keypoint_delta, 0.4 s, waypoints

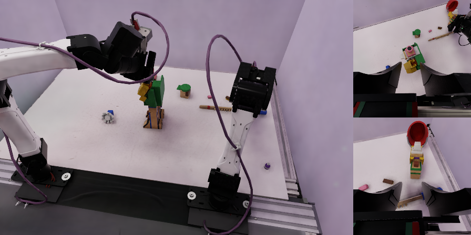R 326 677 797, 35 43 83, 92 0 -39, 60. L -106 448 653, 38 49 79, 89 3 -45, 56. Camera 727, 0 71 70, 100 0 0

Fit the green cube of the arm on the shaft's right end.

R501499498513491504517491490 L502497501506495501498498504
